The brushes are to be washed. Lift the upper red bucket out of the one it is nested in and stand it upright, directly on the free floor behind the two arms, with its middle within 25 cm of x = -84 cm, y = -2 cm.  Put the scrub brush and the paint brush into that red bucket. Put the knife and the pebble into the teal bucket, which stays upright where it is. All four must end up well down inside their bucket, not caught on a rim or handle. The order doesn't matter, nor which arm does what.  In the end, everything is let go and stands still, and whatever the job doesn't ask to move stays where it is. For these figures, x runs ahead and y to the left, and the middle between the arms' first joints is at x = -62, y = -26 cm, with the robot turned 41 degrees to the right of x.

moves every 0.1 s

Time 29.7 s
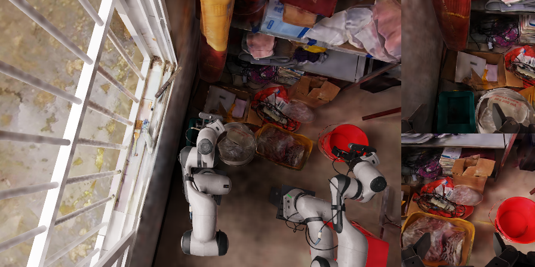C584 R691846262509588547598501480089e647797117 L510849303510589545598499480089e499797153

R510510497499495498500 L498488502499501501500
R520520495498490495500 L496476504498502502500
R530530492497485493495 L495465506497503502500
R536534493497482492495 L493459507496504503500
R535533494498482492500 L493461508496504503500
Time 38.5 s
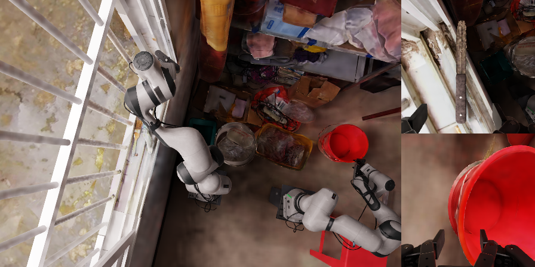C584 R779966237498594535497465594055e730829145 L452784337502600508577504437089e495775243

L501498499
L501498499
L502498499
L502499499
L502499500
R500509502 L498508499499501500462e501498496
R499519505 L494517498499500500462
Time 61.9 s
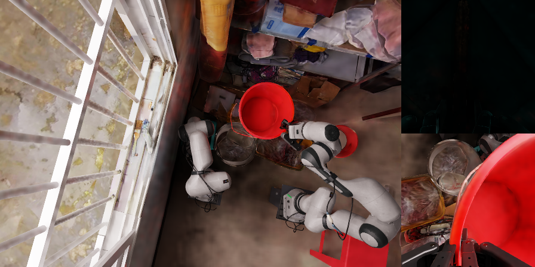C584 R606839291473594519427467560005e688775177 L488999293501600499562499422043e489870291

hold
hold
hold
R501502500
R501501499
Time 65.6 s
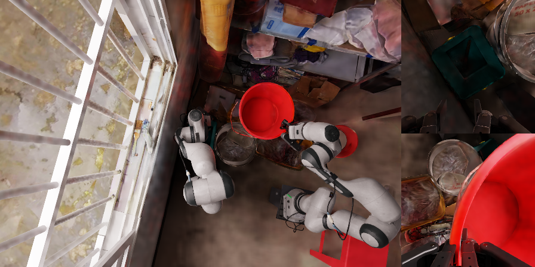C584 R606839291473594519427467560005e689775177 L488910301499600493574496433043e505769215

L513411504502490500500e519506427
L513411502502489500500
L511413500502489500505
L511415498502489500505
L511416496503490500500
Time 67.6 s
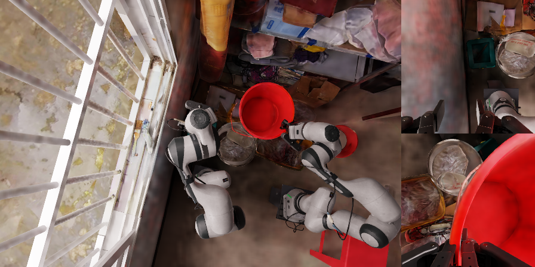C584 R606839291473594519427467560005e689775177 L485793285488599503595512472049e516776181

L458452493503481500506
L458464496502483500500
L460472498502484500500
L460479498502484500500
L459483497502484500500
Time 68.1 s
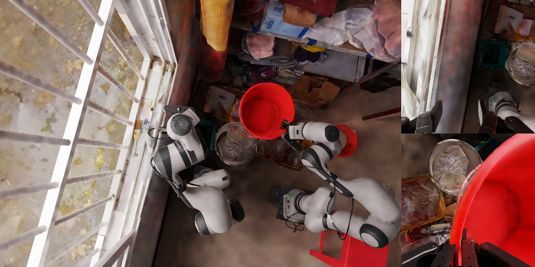C584 R606839291473594519427467560005e689775177 L466779279485599504599515496055e515774188

L458485496502485500500
L457488495502485500500
L457491495503485501500
L457494495503486501500
L456496496504486501506
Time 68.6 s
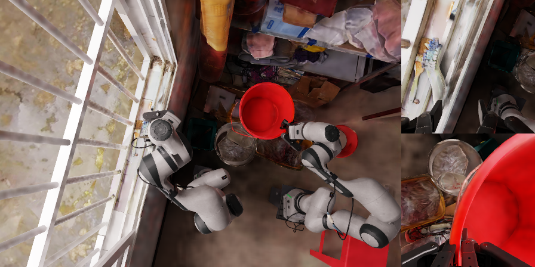C584 R606839291473594519427467560005e689775177 L451777274483599502598516513055e514773191

L454498498505486502506
L456499500505487502500
L463506503505490502500
L471511506504492502500
L478514508504494502500
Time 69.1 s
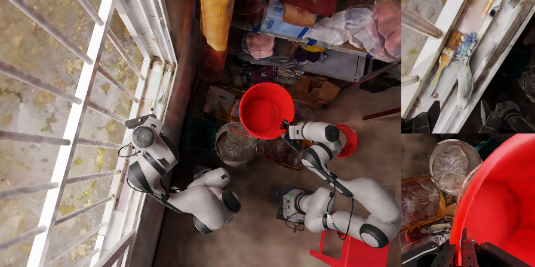C584 R606839291473594519427467560005e689775177 L436778269482598502595517528061e513772193

L484515508504496502500
L490516509503497501500
L495516509503498501500
L498516509503499501500
L499515509503500502500
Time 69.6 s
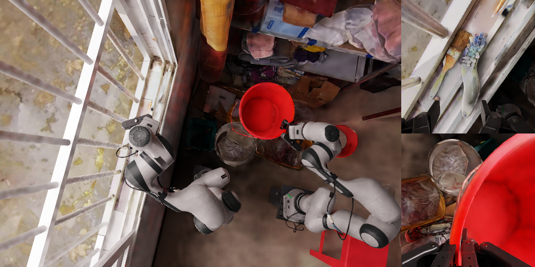C584 R606839291473594519427467560005e689775177 L432783269482598501593517532061e513772193

L500514508504500502500
L500512507504500502500
L501511507504500502500
L501510507504500502500
L501509508503500501500
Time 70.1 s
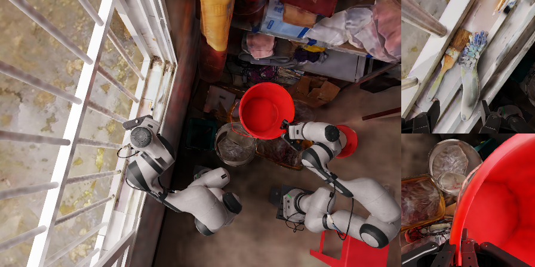C584 R606839291473594519427467560005e689775177 L432785269482598502593517532061e514773191

L500507508503500501500
L500505509503500501500
L500504509504500502500
L500504509504500502500
L500504509503500501500
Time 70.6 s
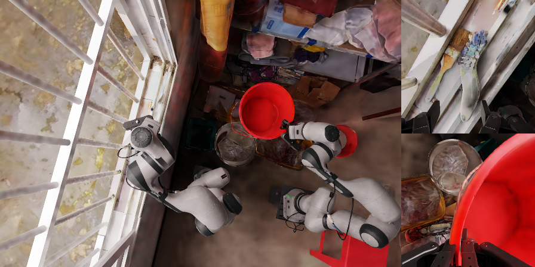C584 R606839291473594519427467560005e689775177 L432786269482598502593517532061e514773191

L500504508503500501500
L500504508503500501500
L500504508503500501500
L500504508503500501500
L500504508503500501500
L500504508503500501500
L502503506
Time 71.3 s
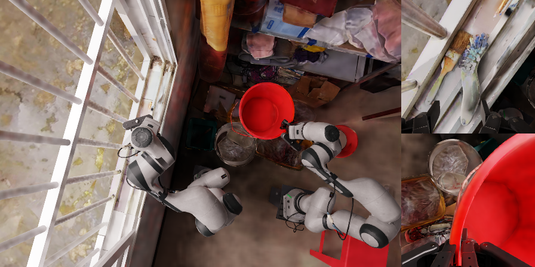C584 R606839291473594519427467560005e689775177 L432787270480598503593517533061e514773190

L503502504
L503500503
L502500503
L502500504
L502500504
L502500504
L502500504
L502500504
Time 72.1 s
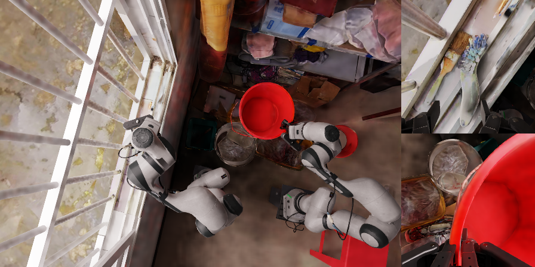C584 R606839291473594519427467560005e689775177 L432787270480598504593517533061e514773189

L502500503
L501500502
hold
hold
hold
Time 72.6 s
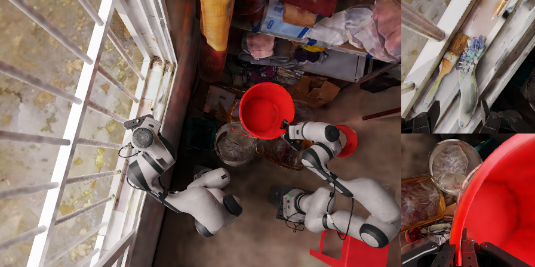C584 R606839291473594519427467560005e689775177 L432787271480598504593517533061e514773189

hold
L502510500
L504521500500498500500
L505528500
L505531499501497500500
L505526498
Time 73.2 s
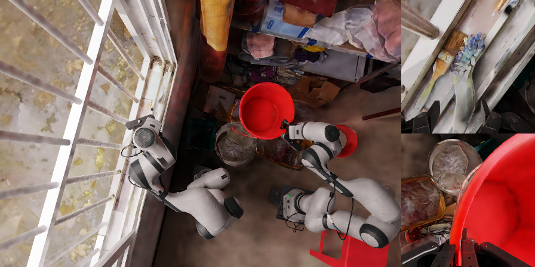C584 R606839291473594519427467560005e689775177 L433794272481598504592516535061e515774186

L504521497
L503514497
L501510497
L500506497
L500503497
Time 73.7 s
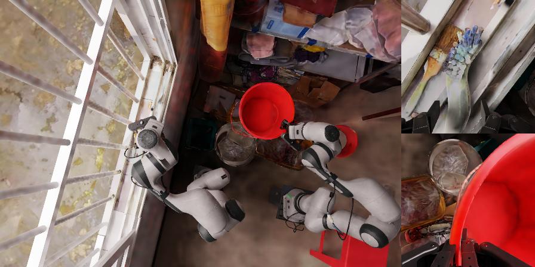C584 R606839291473594519427467560005e689775177 L434799272481598505592516535061e517776183

L499501498
L499500497
L499500497499500500460
L499500497499500500460
L499500497499500500460
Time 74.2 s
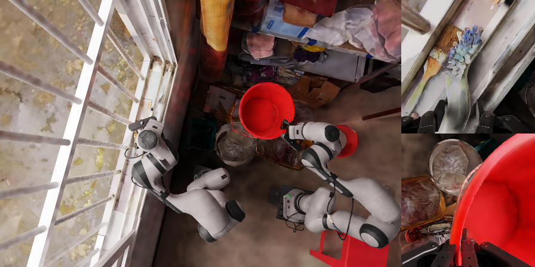C584 R606839291473594519427467560005e689775177 L434800272481598506592516535044e517776183

L499500497499500500460
L499500497499500500461
L499500498499500500465
L499500498499500500466
L499500498499500500466
L499500498
L499500498
L499500498
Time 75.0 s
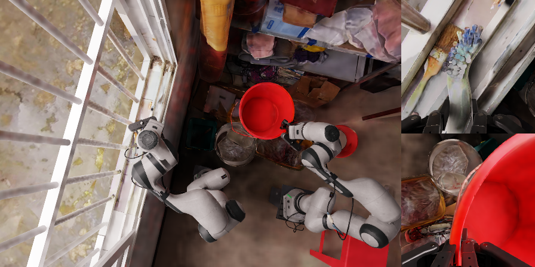C584 R606839291473594519427467560005e689775177 L434799271481598506592516536035e517776183

L499500498
L499484499
L500468499
L505450499
L509438500
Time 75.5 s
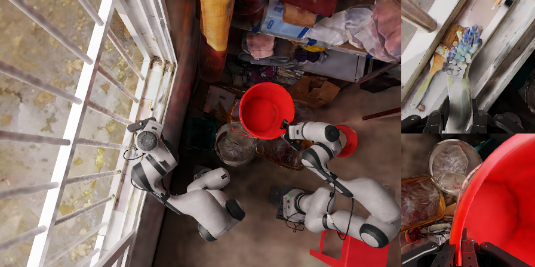C584 R606839291473594519427467560005e689775177 L434793269480598505592516536035e517775184

L508450503
L505466506
L502482508
L500491508
L500493507
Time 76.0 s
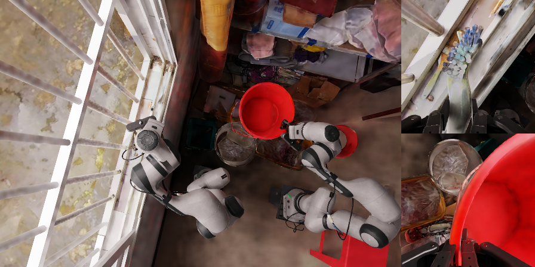C584 R606839291473594519427467560005e689775177 L436784269480598504592518536035e516774188

L501493506
L502492504
L502492504
L502492504
L502492504
L502492504
L502492504
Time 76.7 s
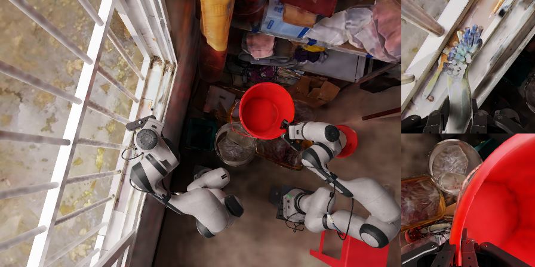C584 R606839291473594519427467560005e689775177 L436784269480598504592518536034e515774188

L502493504
L502496505
L502498505
L503500504
L503501503
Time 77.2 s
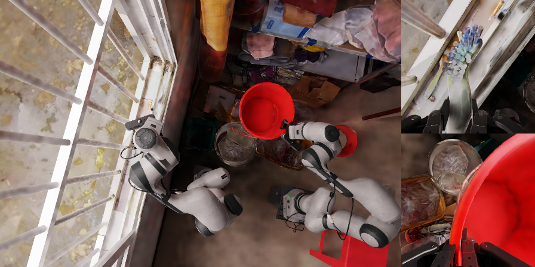C584 R606839291473594519427467560005e689775177 L435782270480598504592517536034e514773190

L503501502
L503501502
L503501501
L503501501
L502501501
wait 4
L516502504500501499490
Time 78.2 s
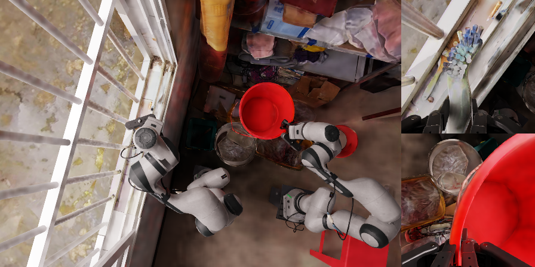C584 R606839291473594519427467560005e689775177 L436782271481598505592516535034e515773190

L530503508500502498490
L532503508
L538503508500502499490
L542505508500502499490
L546507508500502498490
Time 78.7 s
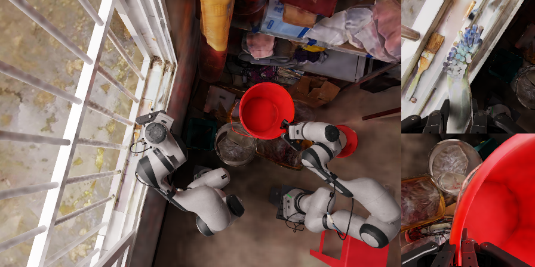C584 R606839291473594519427467560005e689775177 L446782274484599504594514530034e516773189

L549509509500502498490
L550510509500502497490
L549511509
L549511509500501497490
L549512508500501498490
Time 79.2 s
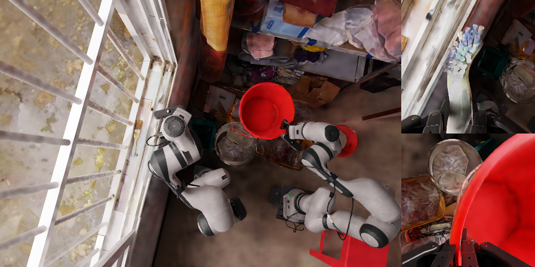C584 R606839291473594519427467560005e689775177 L465783279488599504596511525034e518774188

L548512508500501498490
L548512508501501498490
L548511508501501497490
L548511508501501497490
L547511508500501498490
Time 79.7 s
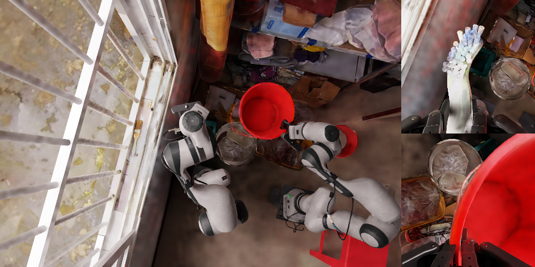C584 R606839291473594519427467560005e689775177 L485785284492600505598507519034e519775186

L547512508500501498490
L547512509500501498490
L547512509500501497490
L546511509500501497490
L545511509500501498490
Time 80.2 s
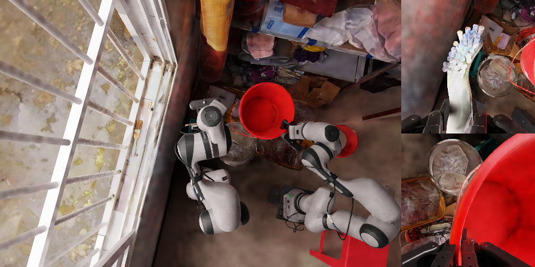C584 R606839291473594519427467560005e689775177 L503786288497600505599503513034e520775186

L545511510500500498490
L546511512500500498490
L545510514500500497490
L545510516500501497490e495497504
L544508518501501497490
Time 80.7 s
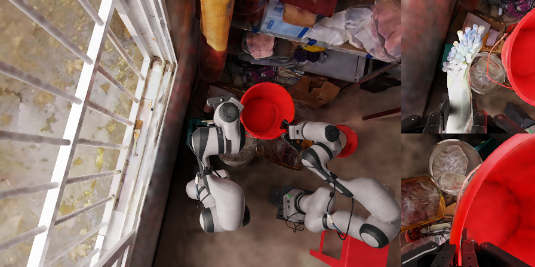C584 R606839291473594519427467560005e689775177 L520789290500600503600500508034e521775187

L545506520502501497490
L546506521502500497490
L546505521502500498490
L546505521502500498490
L546508522502500497490
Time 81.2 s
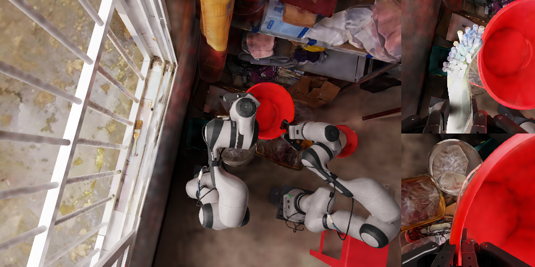C584 R606839291473594519427467560005e689775177 L537791294504600503600496503034e520774189

L546510522502500497490
L545512522502500497490
L544517521502500497490
L543521521502500497490
L541524520502500497490
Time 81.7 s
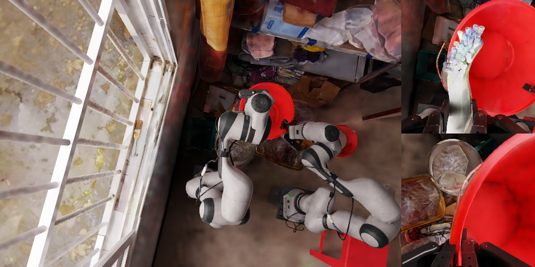C584 R606839291473594519427467560005e689775177 L554795299508600504600492497034e521773193

L538530519
L535536517501499498490
L533540516
L529545515501498498490
L526549514502498498490
